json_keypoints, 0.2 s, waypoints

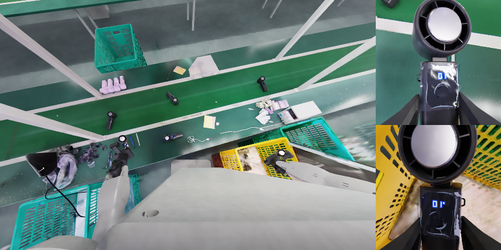R 176 -583 103, 22 -46 -86, -82 -56 9, 40. L 247 477 167, 62 30 -73, 44 -90 0, 40. Base. Camera 162 58 918, 33 -1 -94, 0 -100 1
{"right": {"points": [149.9, -527.5, 206.3, 200.9, -566.5, 100.5, 151.4, -600.0, 106.1]}, "left": {"points": [172.4, 440.2, 254.3, 259.7, 449.6, 167.2, 233.5, 503.4, 167.3]}, "base": [0.0, 0.0, 0.000]}

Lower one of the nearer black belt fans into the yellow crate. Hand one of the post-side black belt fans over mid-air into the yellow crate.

{"right": {"points": [153.6, -532.1, 181.8, 186.1, -575.8, 74.4, 169.7, -587.1, 75.9]}, "left": {"points": [172.4, 440.1, 254.3, 251.0, 467.4, 167.2, 242.2, 485.4, 167.2]}, "base": [0.0, 0.1, 0.001]}
